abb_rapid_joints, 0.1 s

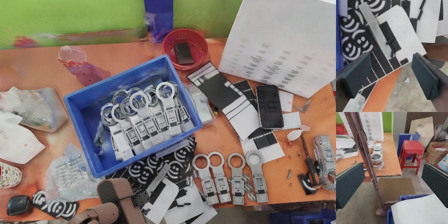R joints 60 -73 -79 -121 20 24 0, 369 -423 126, 93 0 -36, 0 -100 2, 78. L joints -107 -87 121 -111 -23 107 23, 461 224 76, 13 -29 -95, -90 -44 1, 54. Camera 470 145 848, 32 1 -95, 1 -100 0
T_ROB_R: MoveAbsJ [59.6,-72.5,-78.6,-121.3,20.4,23.9,-0.4], vmax, fine, tool0;
T_ROB_R: g_MoveTo 78.0;
T_ROB_L: MoveAbsJ [-106.8,-86.6,121.0,-111.1,-22.6,106.9,23.3], vmax, fine, tool0;
T_ROB_L: g_MoveTo 54.2;

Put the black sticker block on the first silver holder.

T_ROB_R: MoveAbsJ [59.5,-72.5,-78.4,-121.7,20.4,24.2,-0.3], vmax, fine, tool0;
T_ROB_L: MoveAbsJ [-106.8,-86.3,122.1,-107.2,-25.0,102.3,29.3], vmax, fine, tool0;
T_ROB_L: g_MoveTo 49.7;
